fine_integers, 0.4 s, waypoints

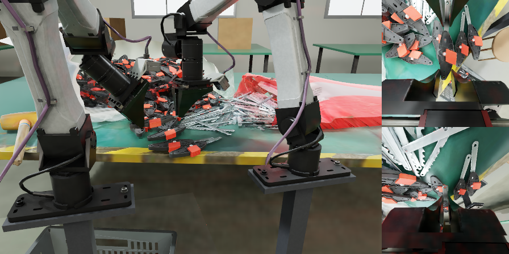R 275 -23 75, -7 1 -100, -96 -26 6, 12. L 237 97 72, 19 -66 -73, -95 -32 5, 29. Camera -462 124 316, 91 -22 -36, -23 -97 0
27460,-2322,7463,24695,-18855,-913,1173,23702,9744,7229,20890,-14700,7852,2938

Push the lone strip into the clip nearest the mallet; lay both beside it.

27495,-2258,7458,24748,-18811,-1089,3036,23997,9522,7518,20851,-14714,8049,0
